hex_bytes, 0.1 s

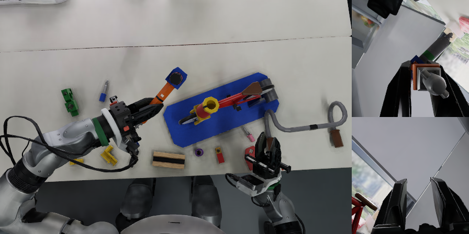R 193 642 46, -13 -67 73, 64 -62 -46, 23. L -47 591 115, 85 24 46, -51 56 65, 13. Camera 862, -1 99 15, 100 1 0

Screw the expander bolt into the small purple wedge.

800800800800800800B458817C780C87585B808FFF
